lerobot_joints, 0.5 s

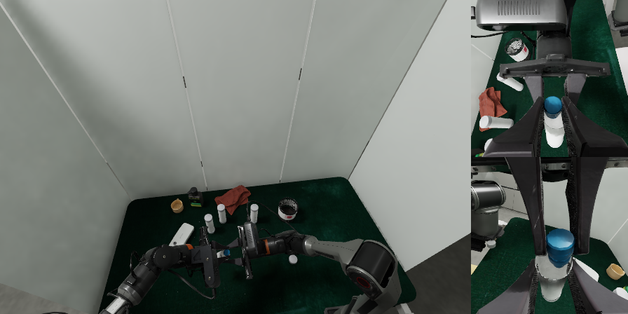R joints 40 98 -43 -67 -56 19, 194 74 233, -2 98 -21, 95 8 31, 31. L joints -30 62 -45 -48 45 90, 184 69 280, 28 -74 -62, -94 -8 -32, 19. Camera -80 37 975, 70 -4 -71, -8 -100 -3
{"right_j1.pos": 40.0, "right_j2.pos": 98.0, "right_j3.pos": -43.1, "right_j4.pos": -67.3, "right_j5.pos": -55.7, "right_j6.pos": 19.0, "right_grip.pos": 31, "left_j1.pos": -29.8, "left_j2.pos": 61.7, "left_j3.pos": -44.8, "left_j4.pos": -48.1, "left_j5.pos": 45.0, "left_j6.pos": 90.5, "left_grip.pos": 19}

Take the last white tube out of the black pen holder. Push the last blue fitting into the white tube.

{"right_j1.pos": 40.0, "right_j2.pos": 98.0, "right_j3.pos": -43.1, "right_j4.pos": -67.3, "right_j5.pos": -55.7, "right_j6.pos": 19.0, "right_grip.pos": 0, "left_j1.pos": -29.8, "left_j2.pos": 62.6, "left_j3.pos": -44.1, "left_j4.pos": -48.2, "left_j5.pos": 44.7, "left_j6.pos": 90.7, "left_grip.pos": 34}
